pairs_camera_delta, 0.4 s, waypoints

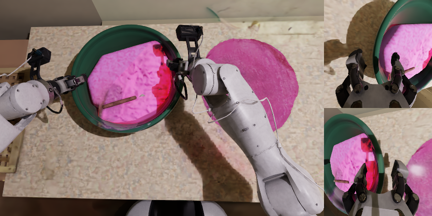R 55 -154 802, -32 -36 88, 95 -8 32, 73. L -294 -91 807, 26 -32 91, 91 -24 -34, 73. Camera 854, -6 -25 -97

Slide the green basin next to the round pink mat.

R: position x=+0 y=+4 z=+15 rotation rx=-0.1 ry=+0.0 rz=+0.0 grip=-1 | L: position x=+1 y=+4 z=+13 grip=-1
